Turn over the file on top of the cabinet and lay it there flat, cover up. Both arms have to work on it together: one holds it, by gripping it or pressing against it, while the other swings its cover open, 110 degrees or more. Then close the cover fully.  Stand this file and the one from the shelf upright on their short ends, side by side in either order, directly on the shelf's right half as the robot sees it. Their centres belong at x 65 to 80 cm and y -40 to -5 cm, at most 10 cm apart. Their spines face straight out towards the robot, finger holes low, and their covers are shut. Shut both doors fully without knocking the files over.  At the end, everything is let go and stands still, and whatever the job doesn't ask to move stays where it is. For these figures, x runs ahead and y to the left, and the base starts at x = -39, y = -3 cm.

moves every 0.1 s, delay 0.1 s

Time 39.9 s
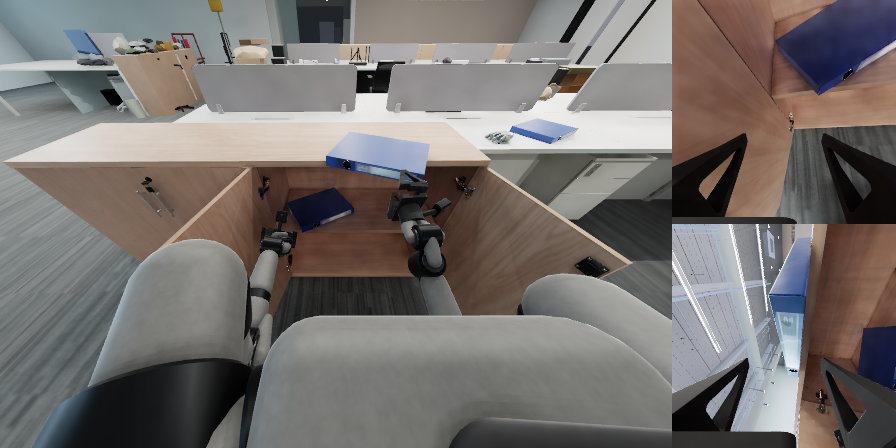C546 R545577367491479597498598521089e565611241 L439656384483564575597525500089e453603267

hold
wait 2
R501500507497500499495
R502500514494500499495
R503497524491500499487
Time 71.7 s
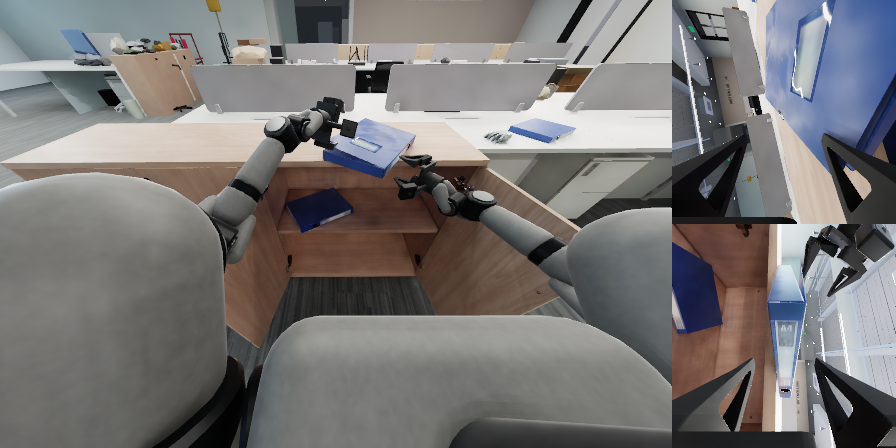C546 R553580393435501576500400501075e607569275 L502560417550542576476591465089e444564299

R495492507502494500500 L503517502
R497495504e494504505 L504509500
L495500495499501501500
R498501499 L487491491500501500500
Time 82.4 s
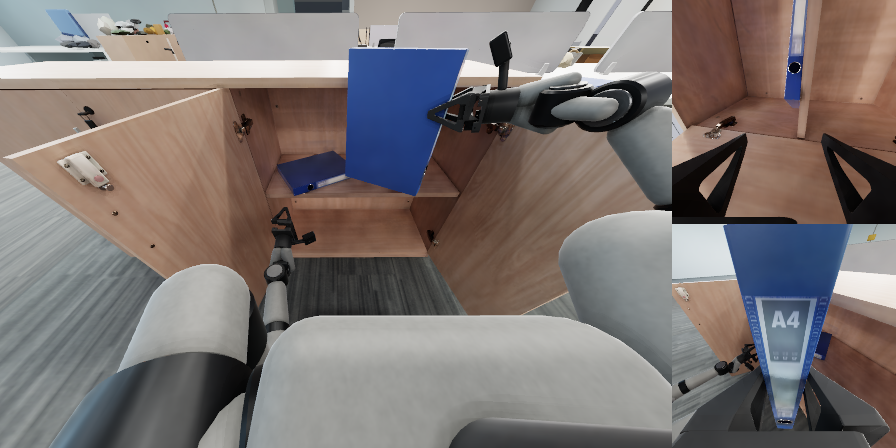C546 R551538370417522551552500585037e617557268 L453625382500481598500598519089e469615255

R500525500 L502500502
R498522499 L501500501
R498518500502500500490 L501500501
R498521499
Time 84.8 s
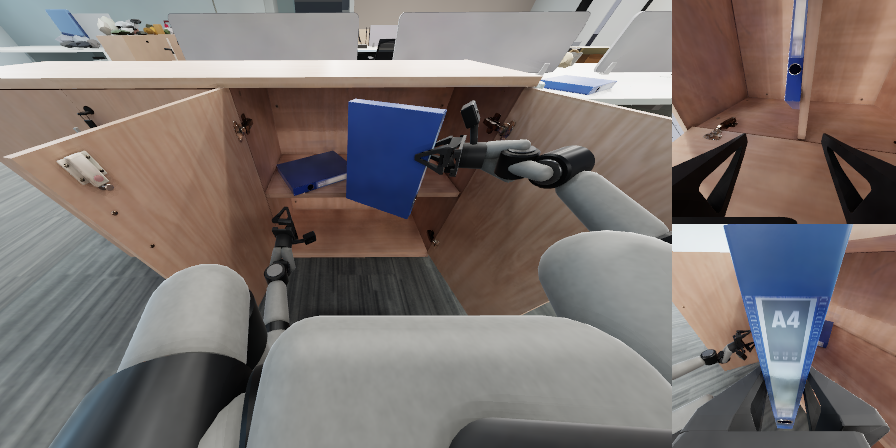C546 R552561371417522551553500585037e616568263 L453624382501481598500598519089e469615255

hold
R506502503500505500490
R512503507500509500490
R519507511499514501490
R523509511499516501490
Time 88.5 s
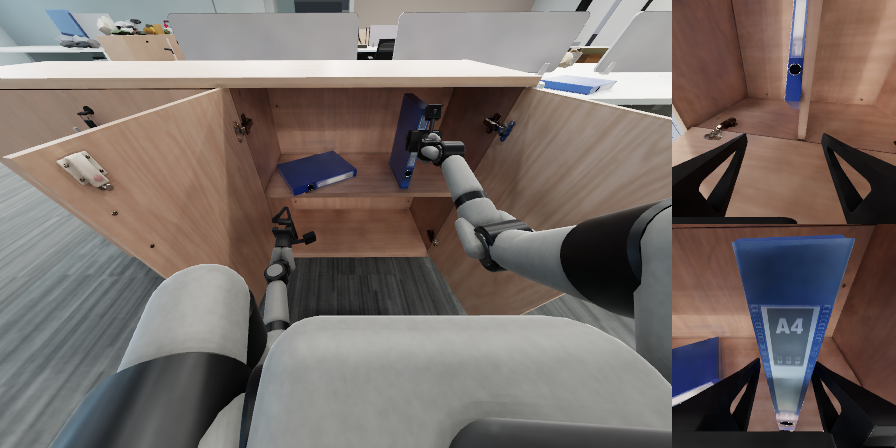C546 R573574436499519598600501501061e574573303 L453624382501481598500598519089e469615255

R501507499
R501506499
R501504499
R500503499
R500503500
R499503500
R500502500
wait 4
R500500488 L501498503496500500495
R500499476 L502494507491500500495
R502501467 L503490509488500500486
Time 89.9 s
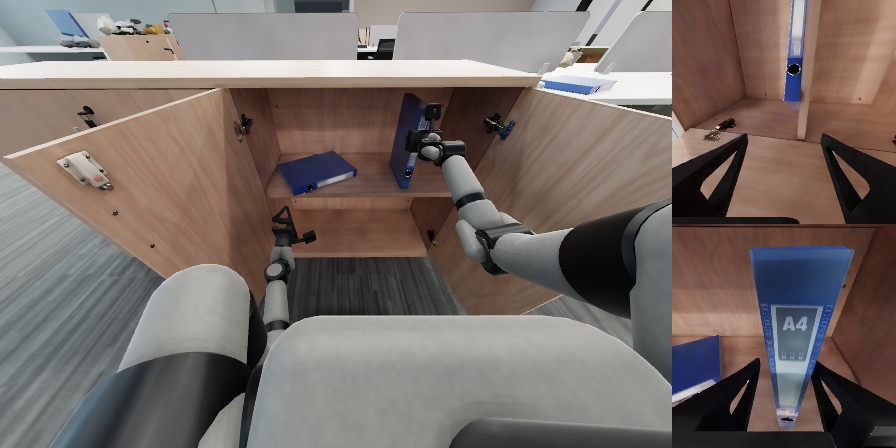C546 R572572432499519598600499501061e576576300 L453622384501486599498599514084e469615254

R505508463 L503491509487500499489
R504510463498501501500e504534474 L505494507487500499495
R505514465496501501500e498533476 L505494507487500499490
R504516466496501501500 L504492508487500499490
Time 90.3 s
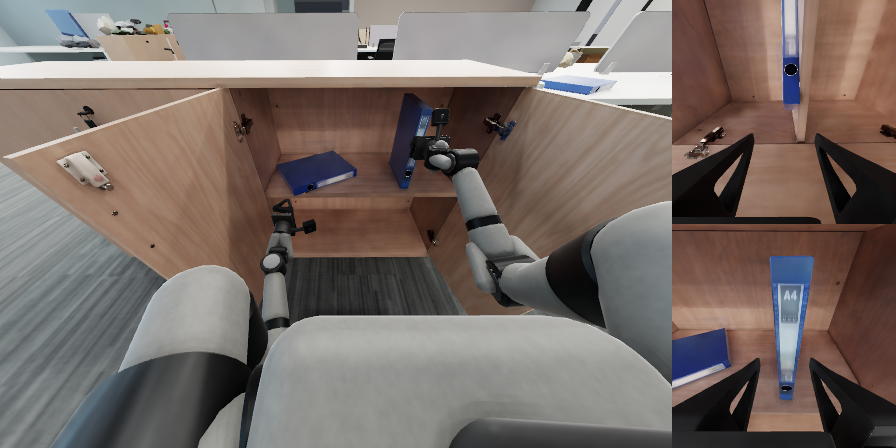C546 R575574417501522598600499499061e581587290 L454618387500504600498600496069e470615254

R499519466496499501500 L504491509487500499494
R503521465496500500500 L504490510487500499490
R507520465496501500500e492527474 L504487511488500499490
R504521465495501501500e486527474 L504486511488500499494
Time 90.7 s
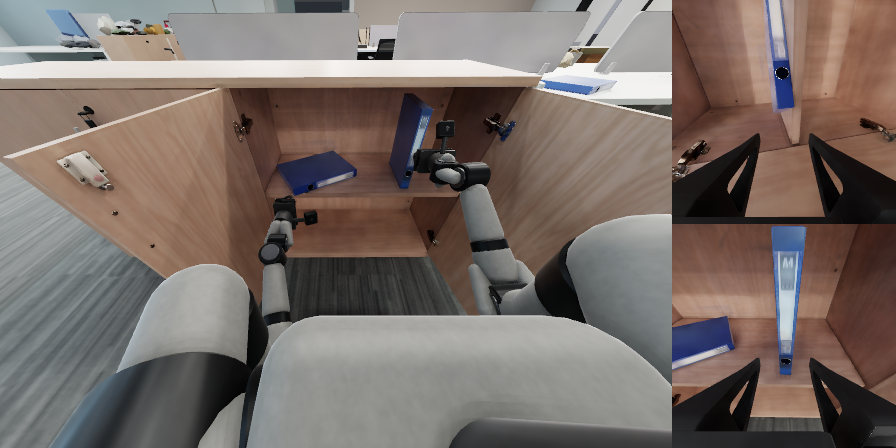C546 R575581404500527596600498501061e581596281 L455615391500524597497597476052e471615257

R500514480497501502500 L503492506493500499500
R499514481498500501500 L503492507493500499490
R500514474498500501500 L503495509489500499490
R502521466497500501500e491521471 L504491513487501499494e491494519
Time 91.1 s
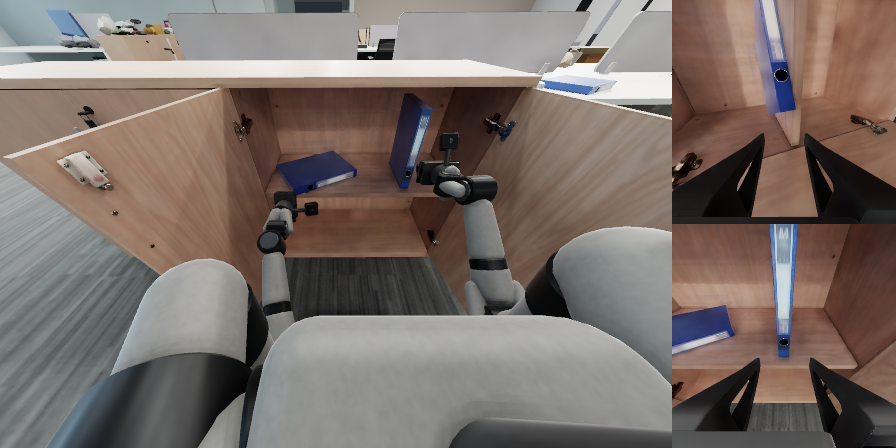C546 R574585394500530595600499500061e577603273 L456614393500538593497593462041e470613262

R503528468496500500500e489520468 L505487515489502499490e489492523
R501528470 L504493515488502500490
R499527471498500501500 L503500514487502501495
R502517482 L502501509492501500500
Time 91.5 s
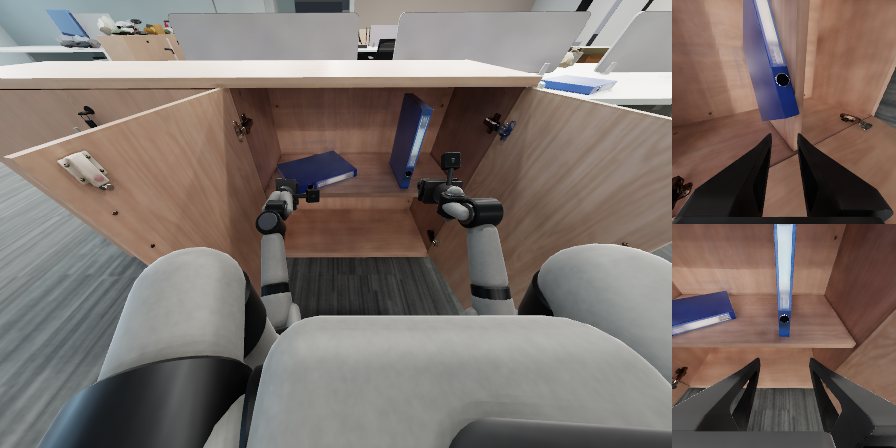C546 R574596382500535594600500500061e575609262 L458610399502552585496585448030e468610270

R502517484 L502499510493502500491
R500520481 L502503513489503500491
R500531475 L503503516487504501495
R500536476e492509463 L502496517488504501491
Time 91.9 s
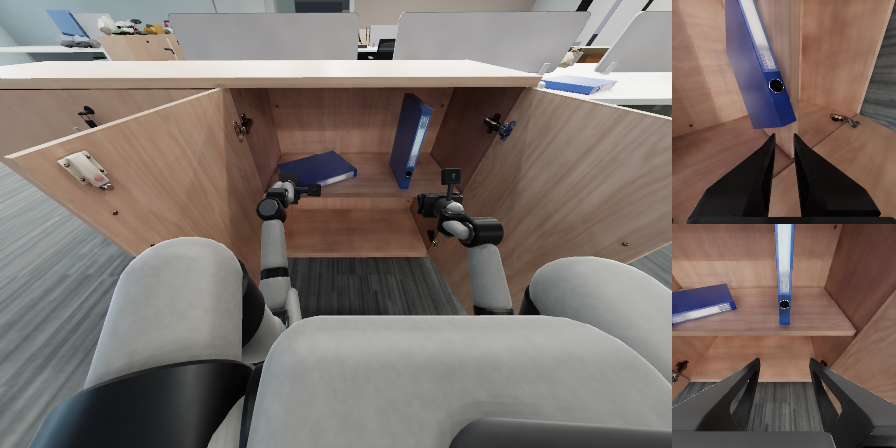C546 R575605375500535594600500500061e574612251 L459610404505563577494577437021e466605279

R499532478502500500500e491507465 L502498517488504501491
R498532479 L501501516487504501495
R497522487 L500500510492502501500
R497522488501499500500 L500498510493502501495
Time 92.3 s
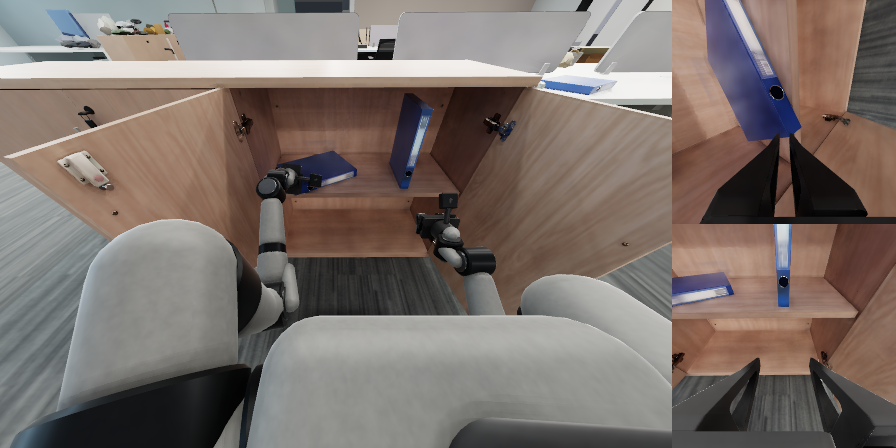C546 R574617367501534594600500499061e571613239 L461610411507574567490567427012e464597289

R498523486 L500502511490503501495
R498538479501500500500 L501502514488503501500
R497542478 L501496512492502501496
R497537479 L501496509494502500500
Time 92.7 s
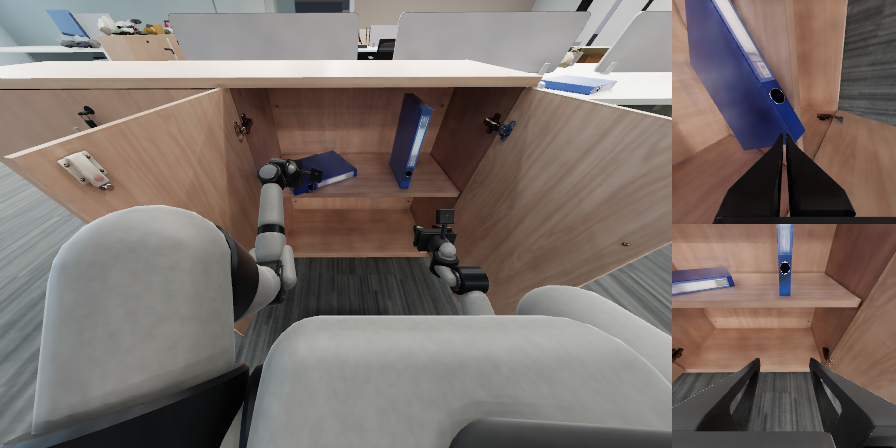C546 R574626361501530595600500499061e570613230 L461610415508582556486557419000e463589297

R497535480501499500500 L500500506494502500500
R498523488 L498503503496501500500
R498524487501500500500
R498525485 L499502499
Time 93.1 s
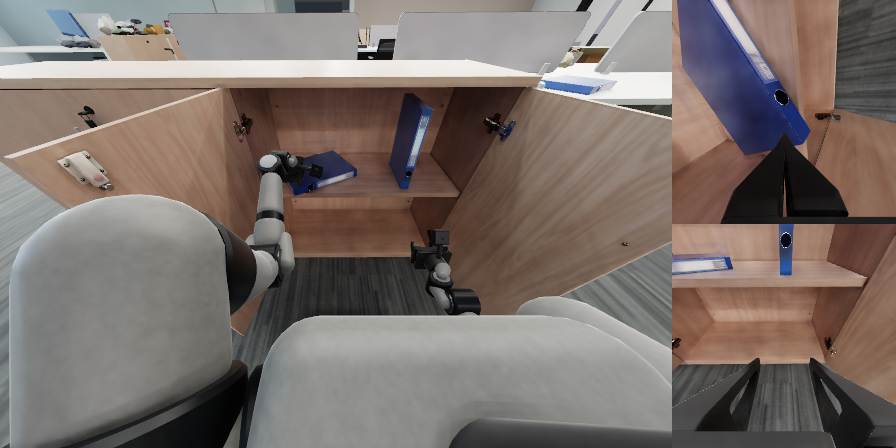C546 R573635356501528596600499499061e568612223 L462610417508585552484553417000e462584300

R497535480501500500500 L499502499
R498527485 L498502499
R498519489 L499502499
R499516491503499500500 L499502499
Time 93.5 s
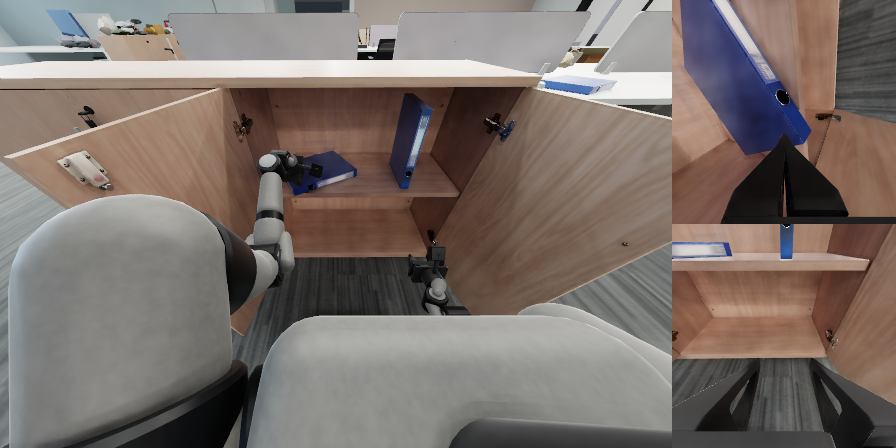C546 R572645350501528596600499499061e567611219 L462610417509585552484553417000e462584300

R498521489 L500502499
R498522488e503499495
R498513492e504499497
R500507496
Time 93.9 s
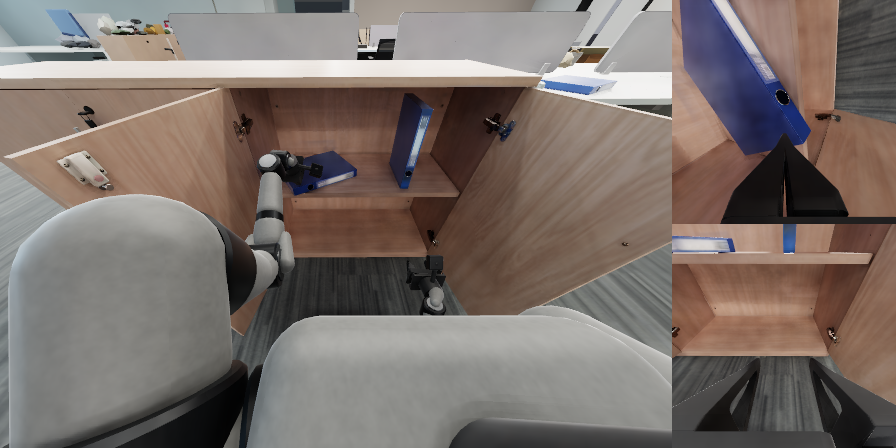C546 R571652346500527596600499501061e566611218 L462610417509585552484553416000e462584300

R501507496
R501507496
R501509495501501501500
R500508495
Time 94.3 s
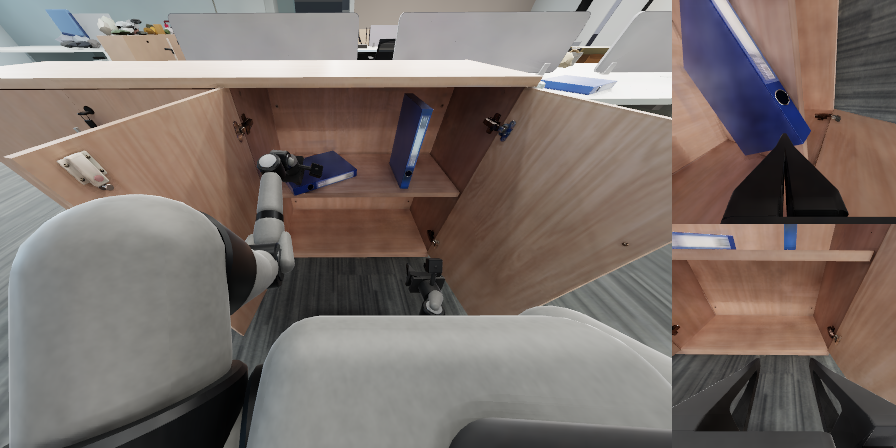C546 R571654345500526597600499500061e567611218 L462610417509585552484553416000e462584300

R499509495
R499508496
R500505497
R500502499
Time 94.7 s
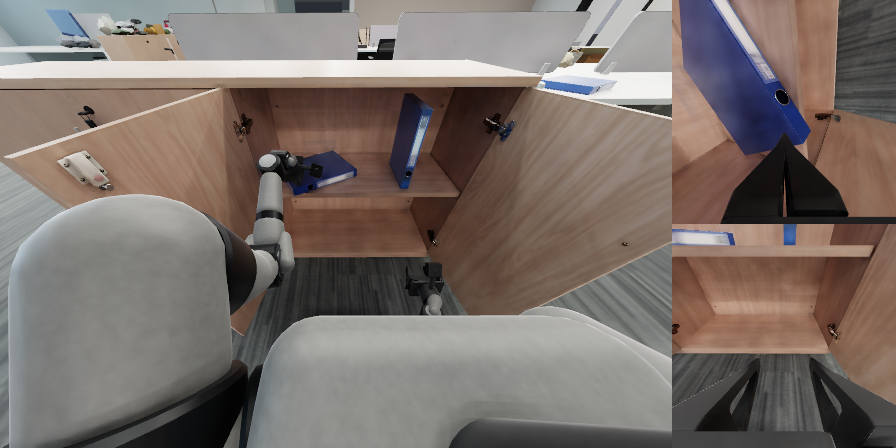C546 R571657343500526597600500500061e566611217 L462610417509585552484553416000e462584300

hold
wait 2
B506500500
B510499500
B515499500
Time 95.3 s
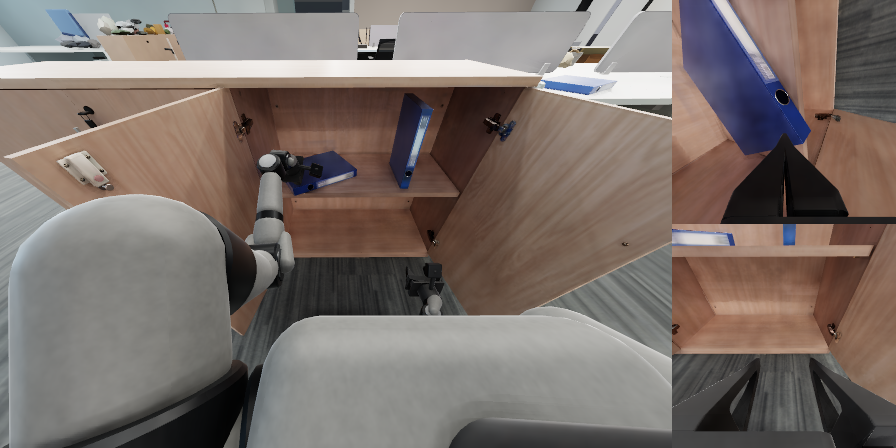C546 R571657344500526597600500500061e566611218 L462610417509585552484553416000e462584301

B518499500
B519498500
B519498500
B519498500
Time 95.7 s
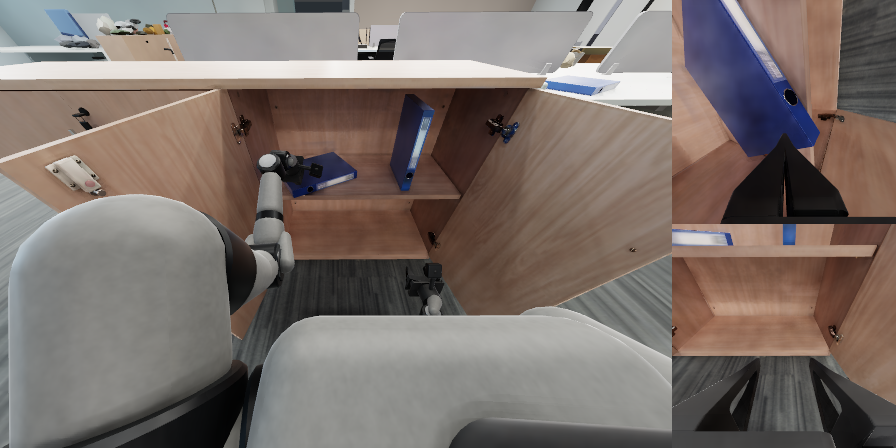C545 R571652345499526597600500501061e568607218 L461606417508585552485553416000e463580301

B519498500
B519498500
B519498500
B519498500
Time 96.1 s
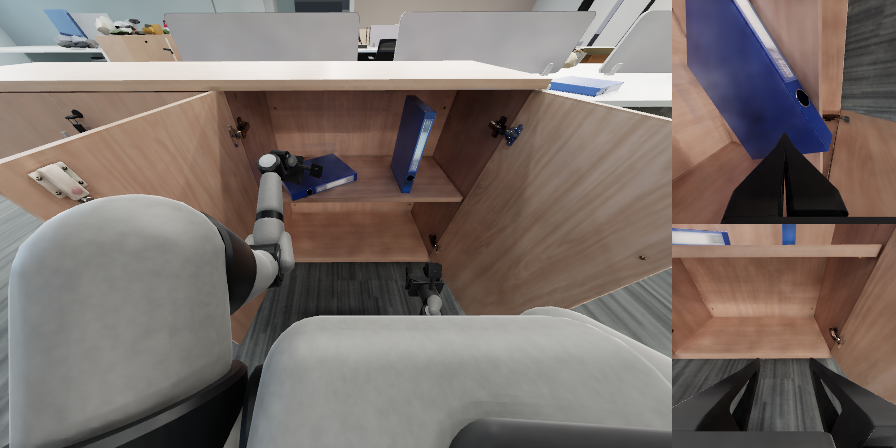C547 R570655340500525597600500500061e566609213 L461609413509585552485553416000e461582297

B519498500
B519498500
B519498500
B519498500
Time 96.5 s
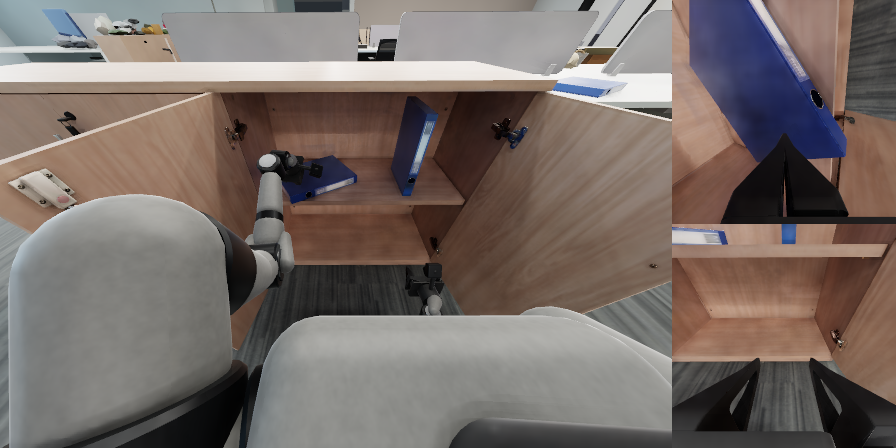C546 R572654345498525597600500502061e570608218 L462608416508585552486553416000e464582300

B519498500
B519498501
B519498501
B518498500
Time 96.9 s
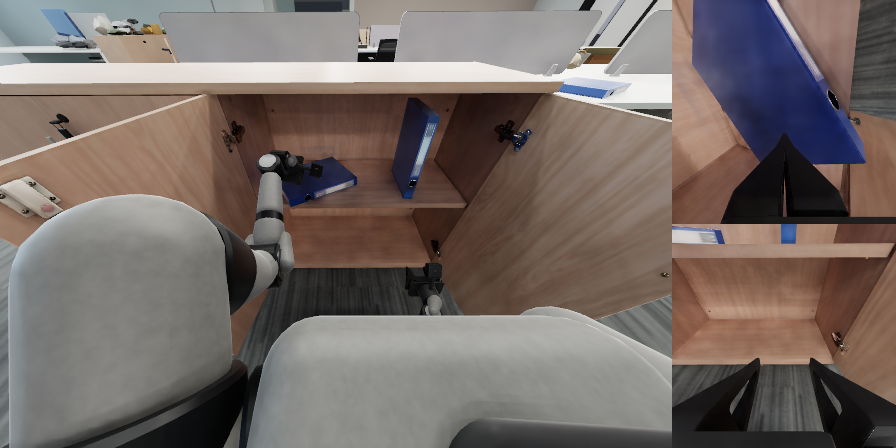C545 R573654348499525597600500501061e570609222 L463608420508585552485553416000e465582304

B518498500
B518498500
B519498500
B519498500
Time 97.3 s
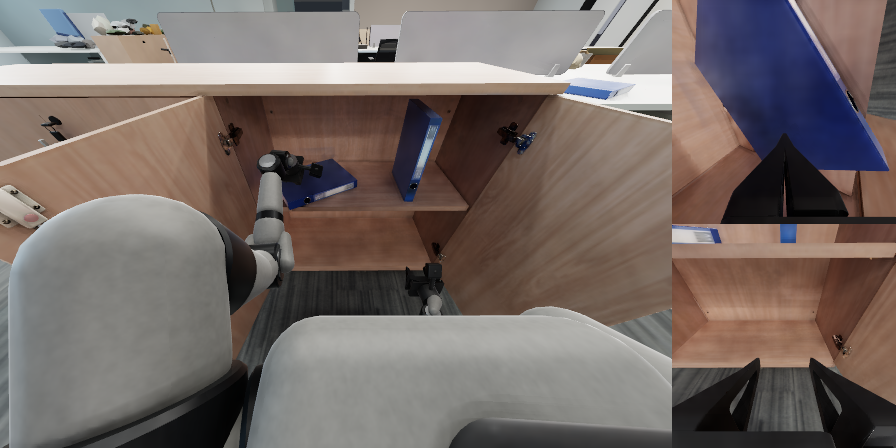C546 R575654344498525597600500502061e573609218 L465608415508585552486553416000e468582299

B519498500
B519498500
B519498500
B519498500
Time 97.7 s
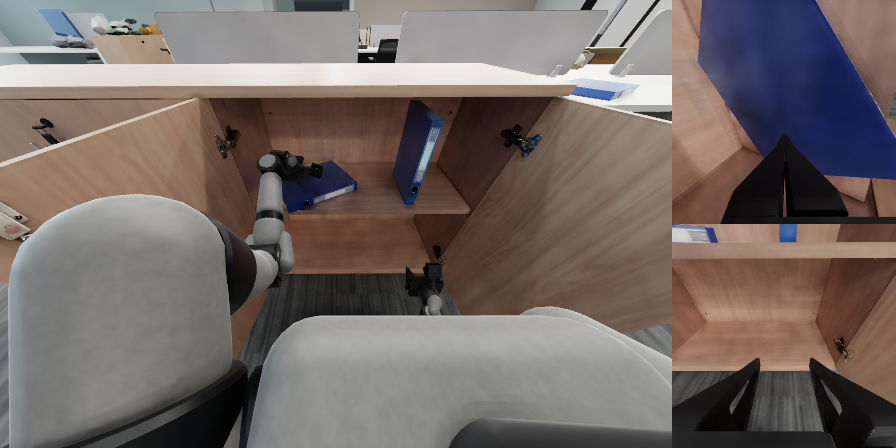C546 R572655342499525597600500501061e569609216 L461608414508585552486553416000e464582298

B519498500
B519498500
B519498500
B519497500
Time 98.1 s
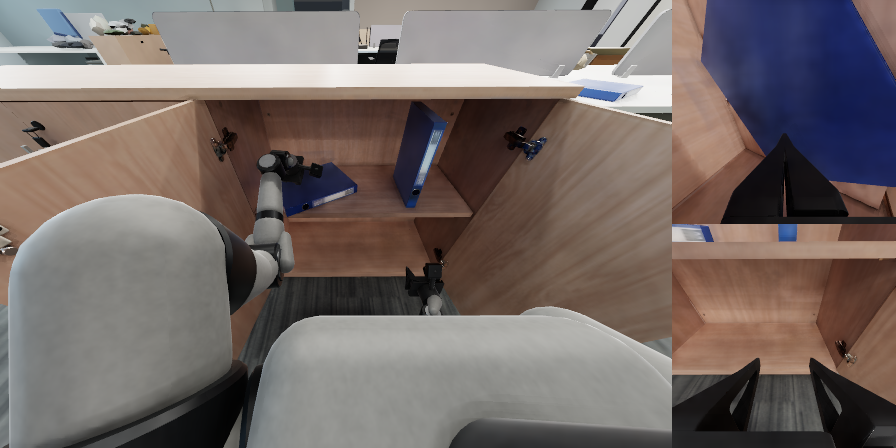C546 R572653342500525597600500500061e568607216 L463607415509585552485553416000e464580299

B519497500
B518498500
B518498500
B518498500
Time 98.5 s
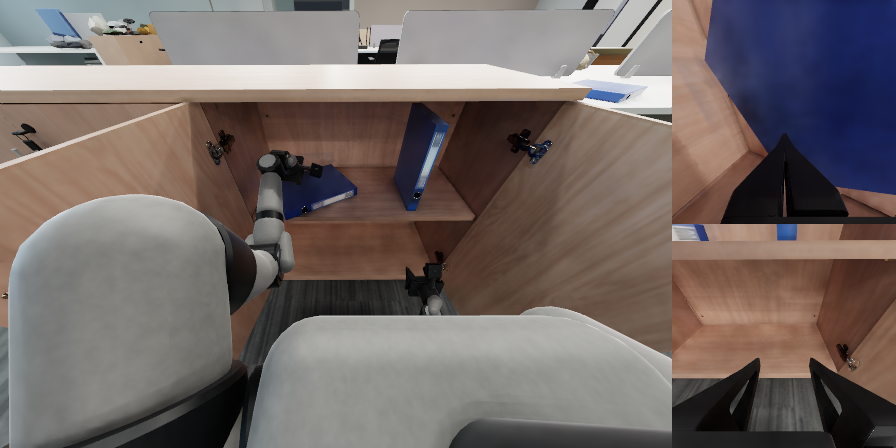C546 R572654345500525597600500500061e567608218 L463607418509585552484553416000e463581302

B519498500
B519498501
B519498500
B519498500
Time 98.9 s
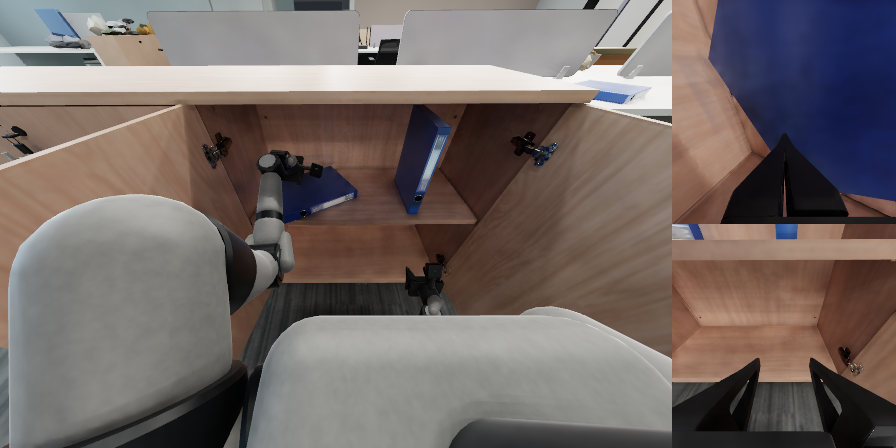C546 R573652345499525597600500501061e570607219 L463606417508585552485553416000e465580301

B519498500
B519498500
B519498500
B519498500
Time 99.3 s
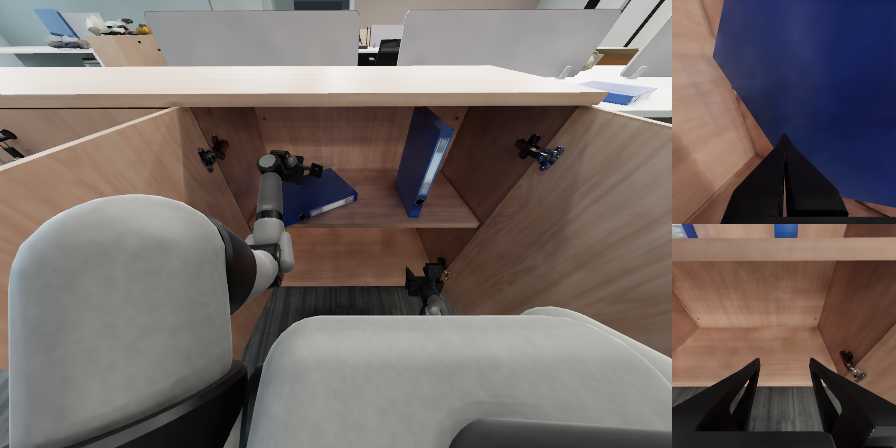C546 R575659343499525597600500501061e571613217 L465613416509585552485553416000e467586299

B519498500
B519498500
B519498500
B519498500
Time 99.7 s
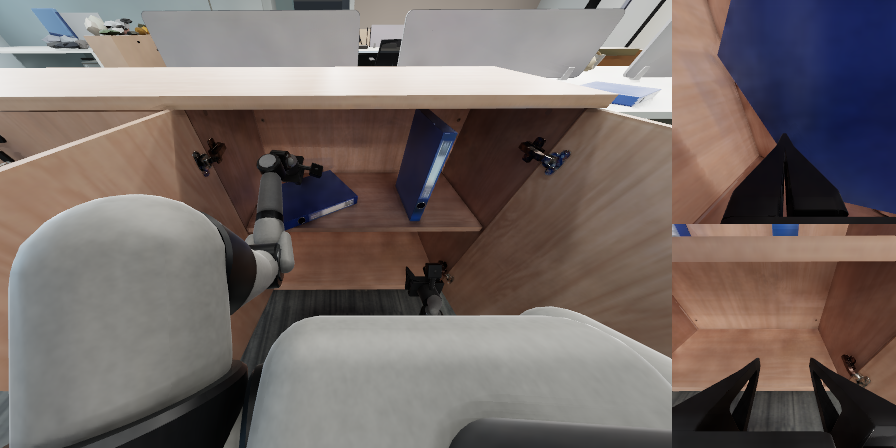C546 R573652345500525597600500500061e569606219 L463605418509585552485553416000e465579302

B519498500
B518498500
B518498500
B518497500
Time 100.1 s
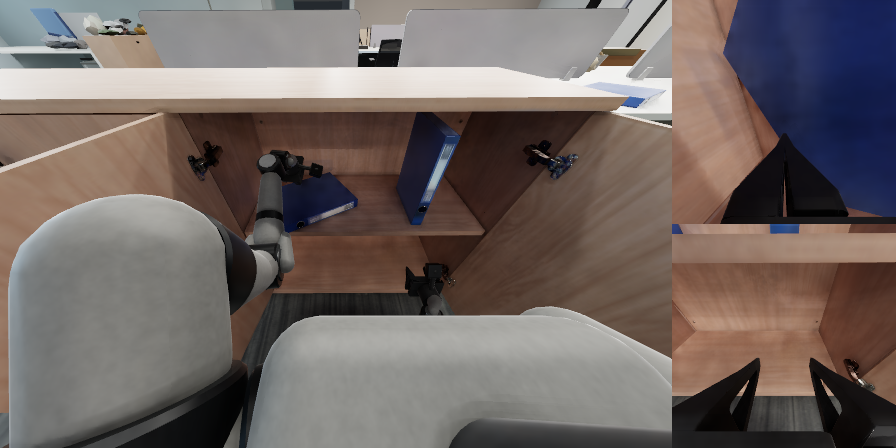C546 R575653345500525597600500500061e569608219 L465607419509585552484553416000e466581303

B519497500
B519498501
B519498500
B519498500
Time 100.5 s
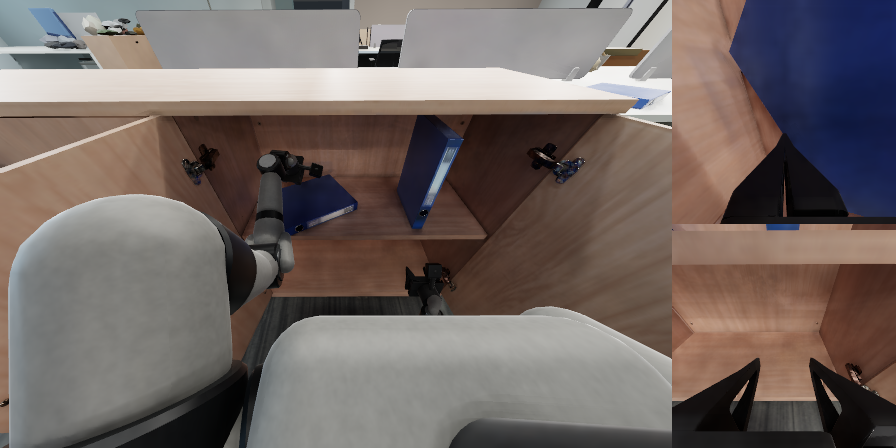C546 R570657344499525597600500501061e567612217 L460611415508585552486553416000e462585299

B519498500
B519498500
B519498500
B519498500
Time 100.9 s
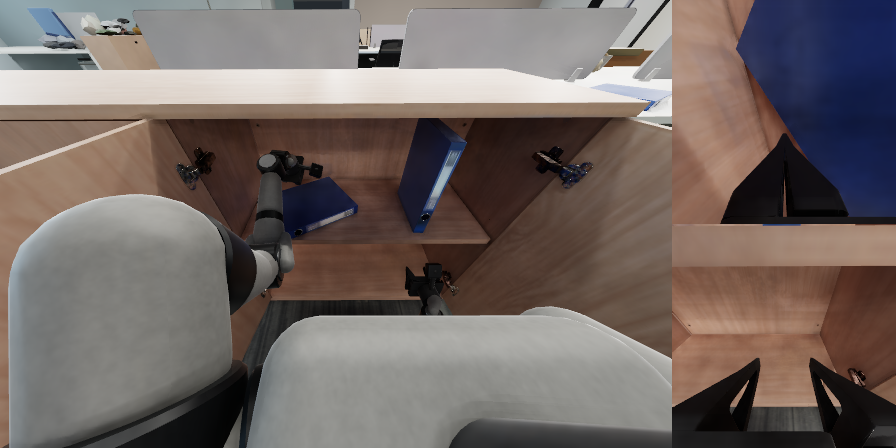C546 R573652343500525597600500500061e568607217 L464606417509585552484553416000e464580300

B519498500
B519498500
B519498500
B519498500
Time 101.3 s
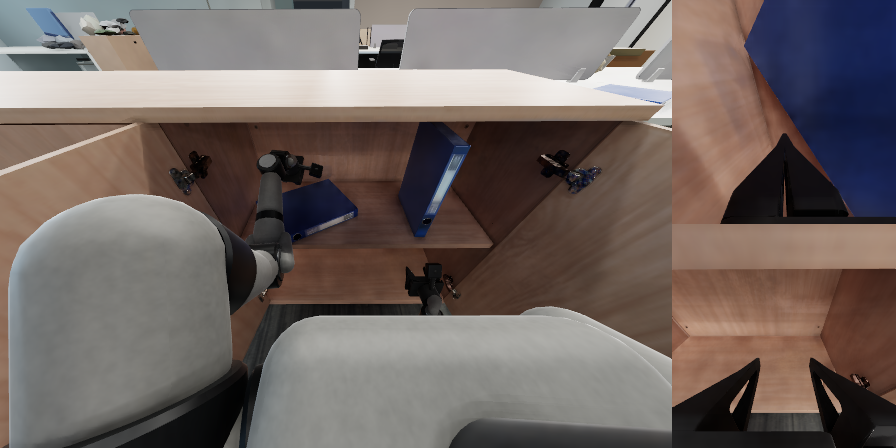C546 R576653345500525597600500500061e571607219 L466607419509585552484553416000e467581302

B514498500
B509498500
hold
hold
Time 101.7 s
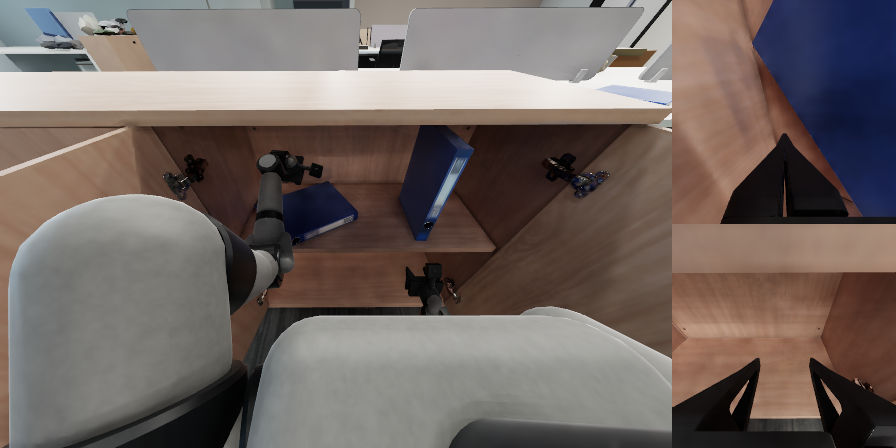C546 R573650338500525597600500500061e568604212 L464603412509585552484553416000e464576296

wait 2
L495509507
L490518513500499500500
L488526512498499500500
L490526509497499501500
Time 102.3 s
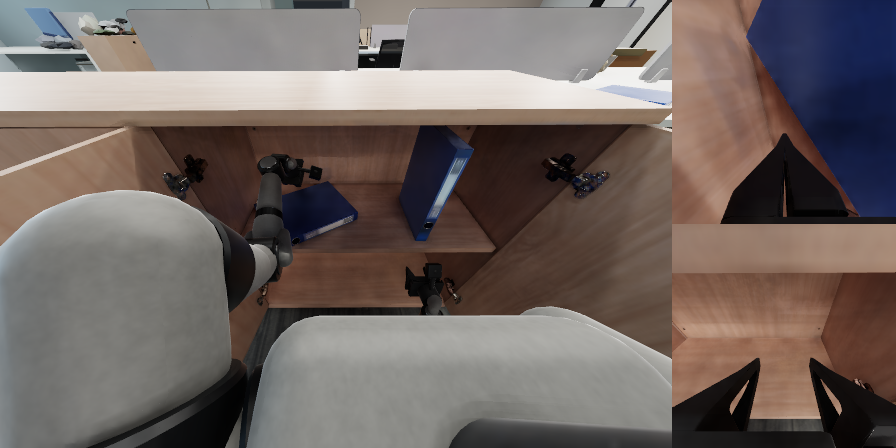C546 R573650338500525597600500500061e568604212 L462611414510586550486551415000e464573298

L499520500494499502500
L506514492491500503500
L514508483488500503500
L523504478486501503500
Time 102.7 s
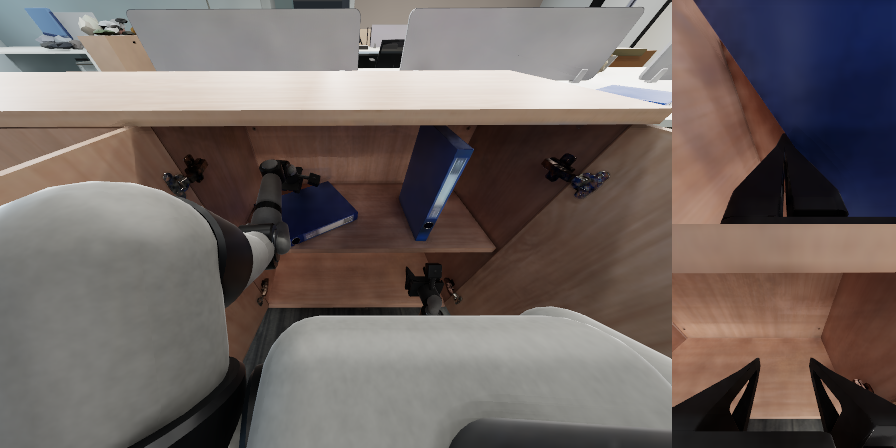C546 R573650338500525597600500500061e568604212 L461616412506592539485540410000e464570299

L528505473490501501500
L526508470494500500500
L523512466497500500500
L522512465e498536472
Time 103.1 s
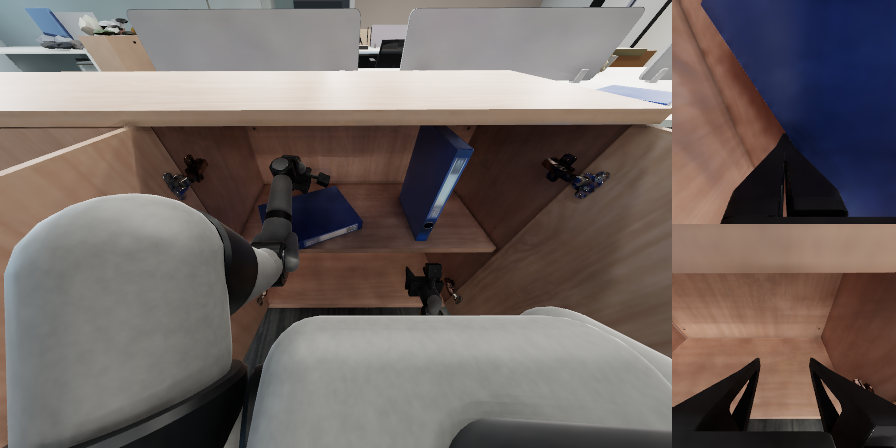C546 R573650338500525597600500500061e568604212 L471614402504594533483533407000e467579294

L521514464e495531472
L517513464497500500500
L513514463497499500500
L515514464497499500500
